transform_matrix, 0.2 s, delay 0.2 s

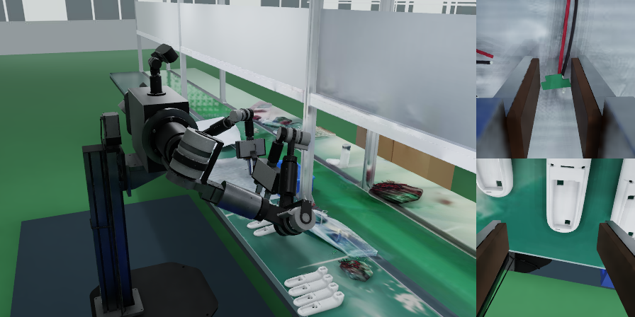R 321 -255 91, -24 8 -97, 14 -98 -12, 45. L 496 213 21, -1 -21 -98, -100 1 1, 15. Camera -337 -1654 842, 35 87 -34, 93 -38 0
right matrix: 0.960 0.142 -0.240 0.321 0.166 -0.983 0.083 -0.255 -0.224 -0.119 -0.967 0.091; gripper: 0.045
left matrix: -0.011 -1.000 -0.008 0.496 -0.978 0.013 -0.208 0.213 0.208 0.006 -0.978 0.021; gripper: 0.015

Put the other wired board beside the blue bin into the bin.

right matrix: 0.961 0.143 -0.239 0.321 0.167 -0.983 0.083 -0.254 -0.223 -0.119 -0.968 0.091; gripper: 0.044
left matrix: 0.028 -0.984 0.174 0.513 -0.994 -0.047 -0.103 0.199 0.110 -0.170 -0.979 0.113; gripper: 0.000
